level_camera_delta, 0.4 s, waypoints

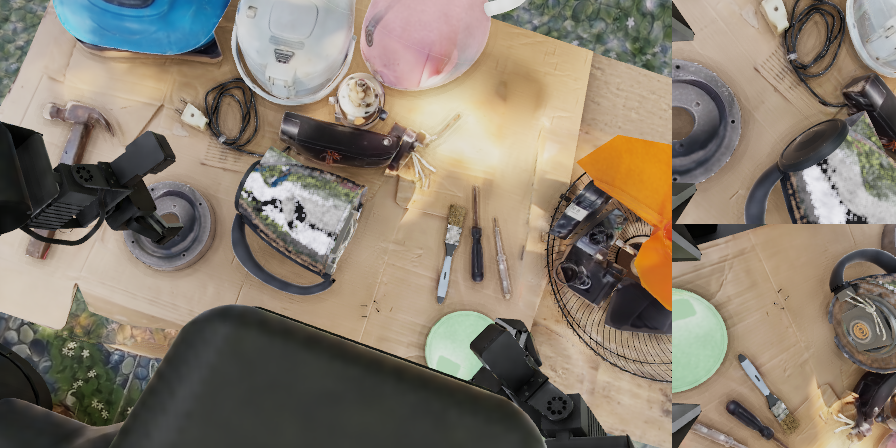R 194 815 -38, -35 84 40, 74 -1 67, 107. L -273 842 194, 34 92 20, 50 0 -87, 107. Camera 942, 0 98 18, 100 0 0

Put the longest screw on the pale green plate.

R481514483497495500500 L500500500
